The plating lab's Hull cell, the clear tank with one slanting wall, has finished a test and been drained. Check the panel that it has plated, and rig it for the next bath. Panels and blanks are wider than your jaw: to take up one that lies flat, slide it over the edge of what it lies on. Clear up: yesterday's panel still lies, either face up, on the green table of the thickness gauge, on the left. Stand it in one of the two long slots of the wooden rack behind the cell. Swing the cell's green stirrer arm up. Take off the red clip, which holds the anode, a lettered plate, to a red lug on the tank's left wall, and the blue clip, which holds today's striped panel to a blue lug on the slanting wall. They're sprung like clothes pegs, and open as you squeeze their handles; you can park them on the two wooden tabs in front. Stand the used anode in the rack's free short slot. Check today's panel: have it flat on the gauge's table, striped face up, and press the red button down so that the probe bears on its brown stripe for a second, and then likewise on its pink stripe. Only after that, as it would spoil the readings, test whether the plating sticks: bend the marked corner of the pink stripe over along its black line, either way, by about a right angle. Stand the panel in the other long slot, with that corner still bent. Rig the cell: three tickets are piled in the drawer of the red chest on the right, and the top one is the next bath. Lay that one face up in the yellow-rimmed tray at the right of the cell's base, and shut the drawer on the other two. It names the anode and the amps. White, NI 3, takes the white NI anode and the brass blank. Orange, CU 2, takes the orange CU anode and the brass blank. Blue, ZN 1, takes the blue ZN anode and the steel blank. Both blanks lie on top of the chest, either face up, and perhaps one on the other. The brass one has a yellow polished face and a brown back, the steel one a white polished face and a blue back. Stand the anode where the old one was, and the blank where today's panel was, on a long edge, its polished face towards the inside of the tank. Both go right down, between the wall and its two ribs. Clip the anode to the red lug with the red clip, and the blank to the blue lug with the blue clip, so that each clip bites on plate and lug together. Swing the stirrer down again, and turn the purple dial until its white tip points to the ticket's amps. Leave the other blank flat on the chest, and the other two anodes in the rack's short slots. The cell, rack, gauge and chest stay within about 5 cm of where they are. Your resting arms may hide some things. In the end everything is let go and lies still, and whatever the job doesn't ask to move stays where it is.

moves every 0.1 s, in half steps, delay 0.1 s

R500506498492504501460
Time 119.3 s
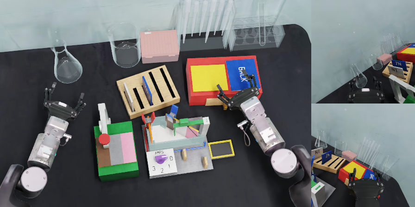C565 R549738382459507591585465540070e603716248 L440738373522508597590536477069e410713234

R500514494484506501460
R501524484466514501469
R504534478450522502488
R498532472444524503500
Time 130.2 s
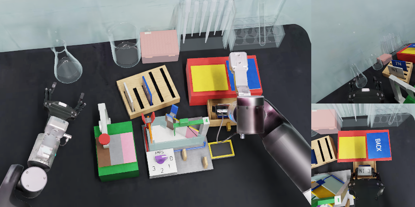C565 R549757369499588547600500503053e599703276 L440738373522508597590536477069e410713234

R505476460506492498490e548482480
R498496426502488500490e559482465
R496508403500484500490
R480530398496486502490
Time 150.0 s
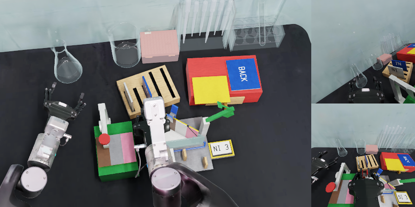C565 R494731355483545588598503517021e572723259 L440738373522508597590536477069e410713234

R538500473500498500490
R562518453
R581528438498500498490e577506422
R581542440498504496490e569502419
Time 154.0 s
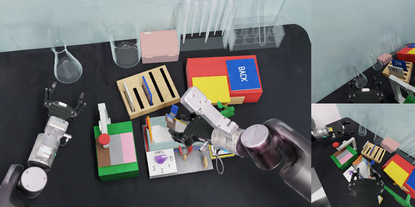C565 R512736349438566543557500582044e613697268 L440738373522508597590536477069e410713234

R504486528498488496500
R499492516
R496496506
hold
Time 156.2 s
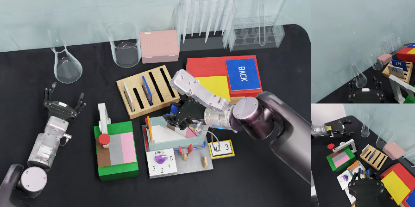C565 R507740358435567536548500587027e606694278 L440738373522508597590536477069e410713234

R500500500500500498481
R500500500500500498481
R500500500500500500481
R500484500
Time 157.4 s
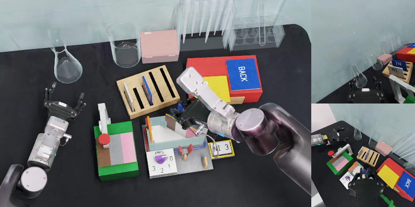C565 R513729355446565553568497573021e608700270 L440738373522508597590536477069e410713234

R574522402498560502490e511562383
R566548399494560504490e503550388
R563562413496562502490
R536580431492550503490
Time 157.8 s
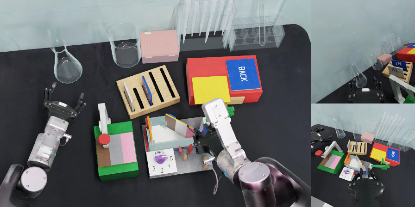C565 R528733341473564572593497537021e608711251 L440738373522508597590536477069e410713234

R516584453492538503490
R506568476494520502490
R499554486496504502490
R500536496e495506482
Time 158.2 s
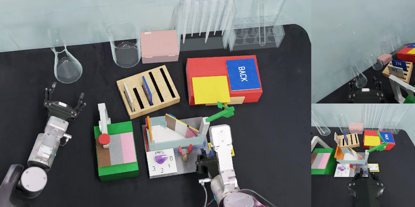C565 R531747333488566574599500516021e603718240 L440738373522508597590536477069e410713234

R502534496e491506481
R500522496
R500512498
R498504498
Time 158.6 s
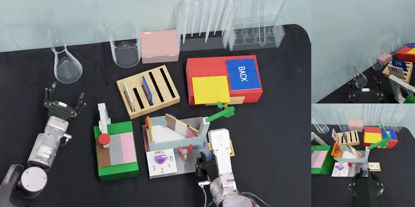C565 R532752333488566574599500516021e603719237 L440738373522508597590536477069e410713234

hold
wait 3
R500500500500500500524
R500500500500500500524
R500500500500500500519
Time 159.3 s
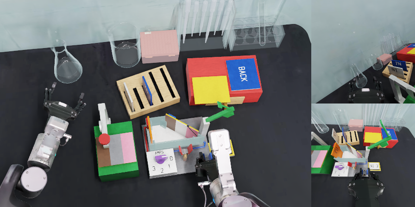C565 R532752333488566574599500516031e602719237 L440738373522508597590536477069e410713234

hold
hold
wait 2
R501490488
R504480478
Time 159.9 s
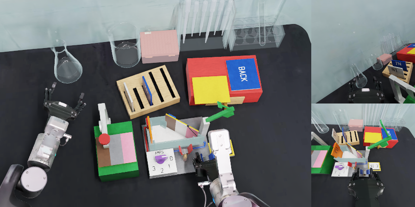C565 R532752332488566574599500516043e603719237 L440738373522508597590536477069e410713234

R506478474
R506480476
R502482480e488508477
R499482486500502498500e480512476
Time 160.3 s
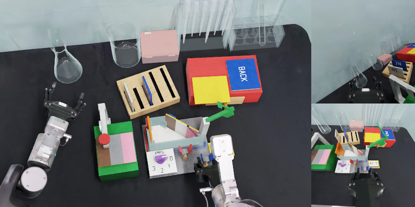C565 R532748328488566574599500516043e603719234 L440738373522508597590536477069e410713234

R484484497504504498500
R473484506506504498500
R448484522508500503500
R433482535510498505500e428530520
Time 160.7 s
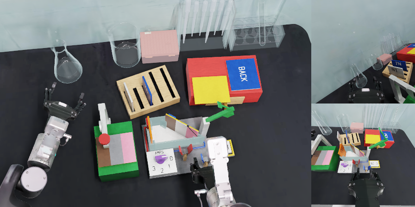C565 R528745327490564576599499514043e596722233 L440738373522508597590536477069e410713234

R408480551509496507500e409532533
R387482559509494509500
R385486561510496505500
R389494555510498501500
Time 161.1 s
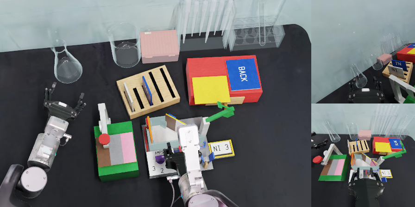C565 R510742337486558580599502517043e581727240 L440738373522508597590536477069e410713234

R421502536506500498500e423504532
R450504518502502496500e445502514
R477506506
R490502505
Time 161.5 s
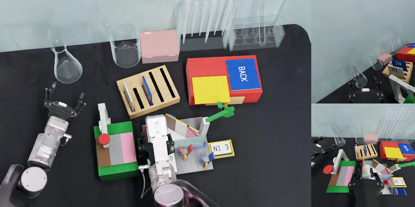C565 R496742343486556582599500516043e568728247 L440738373522508597590536477069e410713234

R498498506
R500498504
hold
hold
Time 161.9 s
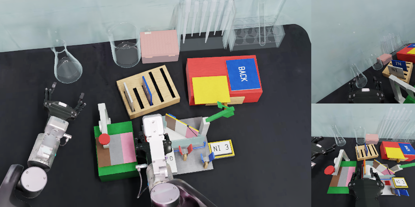C565 R495743344486556582599500516043e567727247 L440738373522508597590536477069e410713234

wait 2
R502498502500500500476
R502500500500500500476
R502500500500500500483
hold
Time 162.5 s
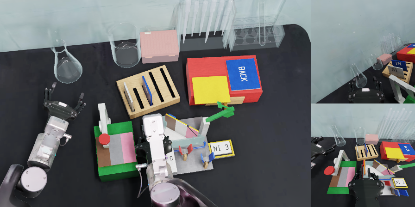C565 R495742344487556582599500516021e567727248 L440738373522508597590536477069e410713234

hold
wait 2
R500514504
R499528508500500498500
R499536508500500496500
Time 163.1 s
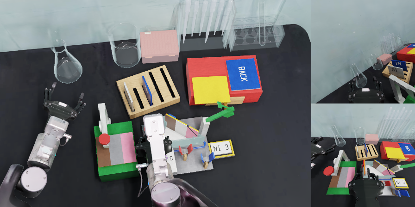C565 R495744344487556582599500516019e567727248 L440738373522508597590536477069e410713234

R499534508502500496500
R500522506
R500512502
hold
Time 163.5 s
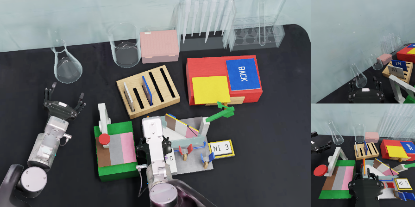C565 R495749346488555582599498516019e568727248 L440738373522508597590536477069e410713234

hold
hold
hold
R500502500500500498482
R500500500500500498482
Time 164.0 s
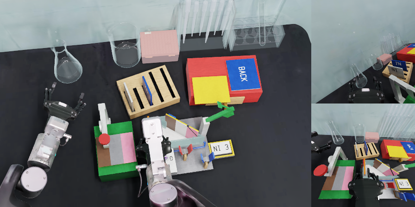C565 R495749346488555582599498516015e568727248 L440738373522508597590536477069e410713234

R498500500500500500490
hold
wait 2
R500490500
R500480500
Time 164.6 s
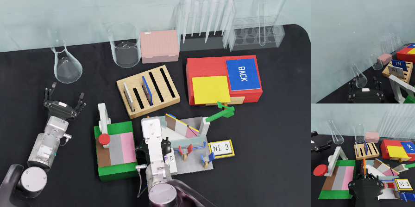C565 R495749346488555582599498516005e568727248 L440738373522508597590536477069e410713234

R500468500
R500460502
R500458502
R500460502
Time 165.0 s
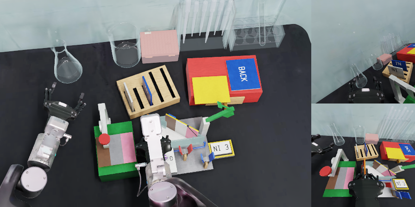C565 R495744345488556582599497516005e566727249 L440738373522508597590536477069e410713234

R502456502
R504450502
R507448511504498500496
R509452517506494498496
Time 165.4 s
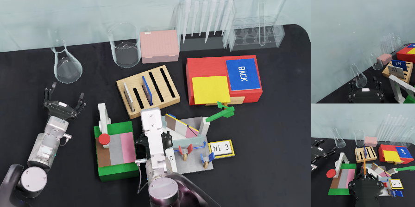C565 R495736346488556582599497516005e565727250 L440738373522508597590536477069e410713234

R507458535510490499496
R504460550512486499496
R490474577510482499496
R474488598508482501496
